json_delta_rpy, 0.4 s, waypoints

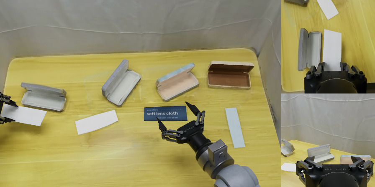R 426 -223 178, 95 15 -27, 16 -99 1, 102. L 624 250 100, 13 -29 -95, -84 47 -26, 44. Camera 90 0 1012, 44 -16 -88, -35 -94 0

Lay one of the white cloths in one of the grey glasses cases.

{"left": {"position": {"x": 46.3, "y": -42.4, "z": -14.4}, "rotation": {"roll": -2.9, "pitch": -9.7, "yaw": -0.2}, "grip": 0.32}}
